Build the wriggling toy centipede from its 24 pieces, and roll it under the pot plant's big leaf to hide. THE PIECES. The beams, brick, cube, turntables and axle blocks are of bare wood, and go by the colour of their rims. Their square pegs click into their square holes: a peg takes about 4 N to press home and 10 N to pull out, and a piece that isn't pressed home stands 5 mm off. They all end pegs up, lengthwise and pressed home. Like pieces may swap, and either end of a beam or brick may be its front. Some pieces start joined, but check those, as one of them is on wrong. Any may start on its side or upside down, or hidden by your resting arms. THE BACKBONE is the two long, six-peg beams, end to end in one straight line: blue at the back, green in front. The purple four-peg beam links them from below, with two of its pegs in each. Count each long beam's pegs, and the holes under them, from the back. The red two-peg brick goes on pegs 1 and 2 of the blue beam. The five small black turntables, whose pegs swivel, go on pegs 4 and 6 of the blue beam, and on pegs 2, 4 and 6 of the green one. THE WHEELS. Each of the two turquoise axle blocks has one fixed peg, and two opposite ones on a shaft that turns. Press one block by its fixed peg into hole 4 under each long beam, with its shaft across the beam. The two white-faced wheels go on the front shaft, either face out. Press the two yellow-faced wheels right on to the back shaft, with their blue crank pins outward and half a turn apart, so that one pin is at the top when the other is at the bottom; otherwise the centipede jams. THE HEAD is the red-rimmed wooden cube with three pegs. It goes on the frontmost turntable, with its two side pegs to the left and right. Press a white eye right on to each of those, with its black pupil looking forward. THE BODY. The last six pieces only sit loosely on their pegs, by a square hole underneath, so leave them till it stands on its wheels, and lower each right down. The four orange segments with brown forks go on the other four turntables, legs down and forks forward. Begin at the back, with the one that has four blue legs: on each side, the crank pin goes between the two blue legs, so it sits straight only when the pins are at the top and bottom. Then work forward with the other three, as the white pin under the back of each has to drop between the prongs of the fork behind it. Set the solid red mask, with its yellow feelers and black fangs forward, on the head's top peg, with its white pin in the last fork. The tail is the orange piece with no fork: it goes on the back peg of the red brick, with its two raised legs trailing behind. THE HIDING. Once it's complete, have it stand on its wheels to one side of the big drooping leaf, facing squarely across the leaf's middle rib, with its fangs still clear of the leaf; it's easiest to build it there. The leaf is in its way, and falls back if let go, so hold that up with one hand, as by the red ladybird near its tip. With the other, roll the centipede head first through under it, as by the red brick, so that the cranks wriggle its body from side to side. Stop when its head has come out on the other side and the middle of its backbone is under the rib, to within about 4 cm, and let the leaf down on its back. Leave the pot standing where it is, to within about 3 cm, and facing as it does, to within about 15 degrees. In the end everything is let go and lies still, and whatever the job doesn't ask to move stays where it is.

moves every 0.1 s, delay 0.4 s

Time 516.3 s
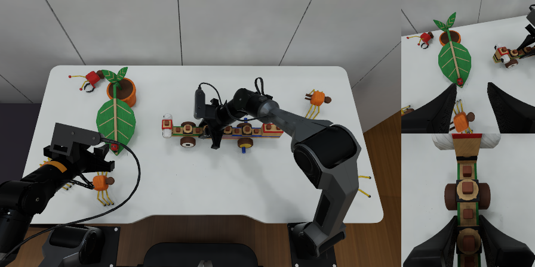C567 R501694330450586498504504600031 L435653304516572567597501475046

R504501504504499498490 L499492503504500501500
R504504504504499498490 L500496502503501501500
R504506504504499498490 L500499501501501500500
R504507504504498498490 L500499501
R504509504504498498490 L501497501
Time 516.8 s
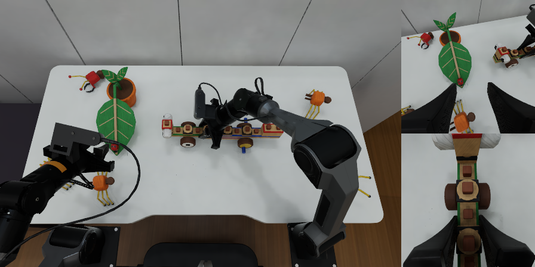C567 R501694330450586498504504600031 L435653304516573567597501476046

R504510503504498498490 L500496501
R503508503504499499490 L500495501
R503506503503499499490 L499495501
R503506503503499499490 L499495501
R503506504503499499490 L499495501
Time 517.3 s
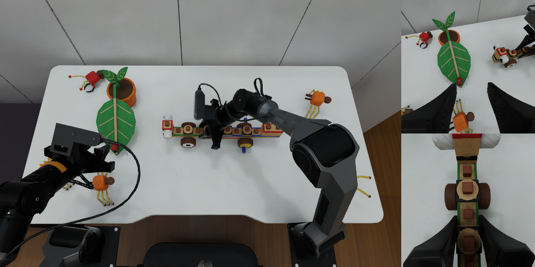C567 R502696330450587498503504600031 L436653303517573566597500475046

R503506504504499499490 L500495501
R504504504504500498490 L500495501
R504503504504500498490 L499495502
R504502503503500498490 L499495502
R504502503503499498490 L499495502
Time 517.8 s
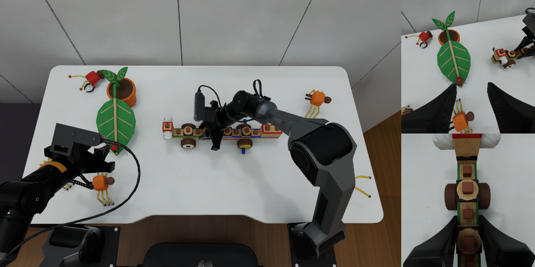C567 R501698330450587498502504600031 L436654303517573566597500475046

R504502502503499499490 L499495501
R504502503503499499490 L499495501
R504502503503499498490 L499495502
R504502503503499498490 L500495502
R504502503503499498490 L500495501
R504502504503499498490 L499495501
R504502504504499498490 L499495502
R504502504504499498490 L499495502
R504501504504499498490 L499495502503500501500
R504501503503499499490 L499495502503500501500
R504501503503499499490 L499495502
R504501503503499498490 L499495502503501502500
R504501504504499498490 L499495502503501502500
R504501504504499498490 L499495502503501502500
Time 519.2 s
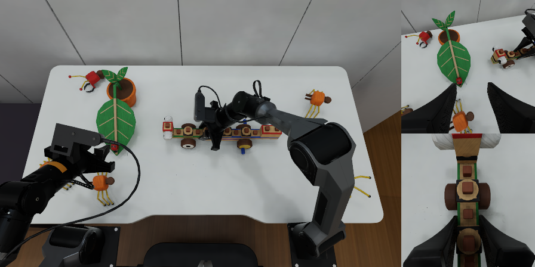C567 R501699330450587498503503600031 L436654303517573566597499476046

R504501504504499498490 L499494502503500501500
R504501503503499499490 L499494502503500501500
R504501503503499499490 L499494502503501501500
R504501503503499498490 L499494502503501502500
R504501504504499498490 L499494502503501502500
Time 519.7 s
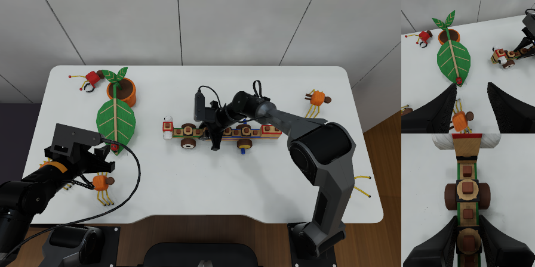C567 R501699330450587498503503600031 L436654303517573566597500476046

R504501504503500498490 L499494502503501501500
R504501504504499498490 L498494502503501501500
R504501504504499499490 L499494502503501502500
R504501504504499498490 L500494502503501501500
R504501503503499498490 L499494502503500501500
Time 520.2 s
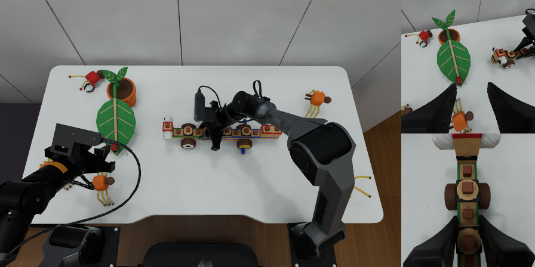C567 R501699330450587498503503600031 L436654303517573566597500476046

R504501503503499498490 L499494502503501501500
R504501503504499498490 L499494502503501501500
R501503504503499499490 L499495502
R498504504502500499490 L501495501502500500500
R496505503501500500490 L501496501
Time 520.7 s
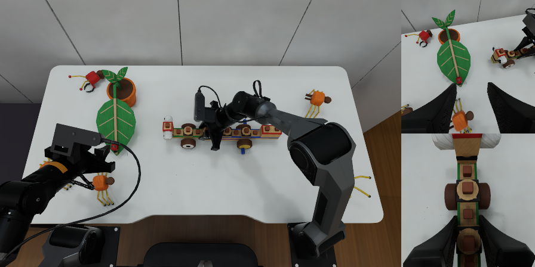C567 R501699330450587498503504600031 L436654303517573566597500476046

R495506503500500500490 L501496501501500499500
R497506503 L500496501
R500507502 L499496501
R503507501 L500495502
R503508501 L500495502
R503508501 L500495502
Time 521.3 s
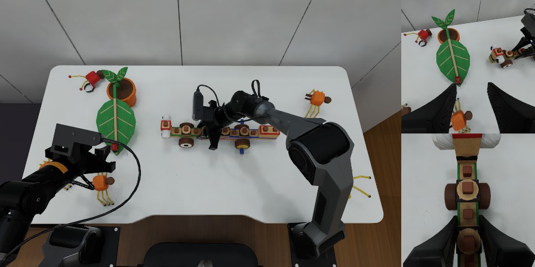C567 R499698331449586499504504600031 L436654303518574565597498476046

R504508501 L499495502
R504508501 L499495502
R504508501 L499495502
R504508501 L500495502
R504508501 L500495502
R504507501 L500495502
R503507501 L499495502
R503506500 L499495502
R503505500 L499495502
R503504500 L499495502
R503504500 L499495502
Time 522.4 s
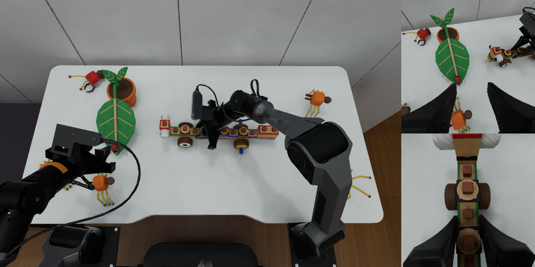C567 R499698331449586498504505600031 L436654302518574565597498476046

R503504500 L500495502
R503504500 L500495502
R503504500 L500495502
R503504500 L499495502
R503503500 L499495503
R502503501 L499495503
R502503500 L499495502
R502503500 L500495502
R502503500 L500495502
R502503500 L500495502
R502502500 L499495502
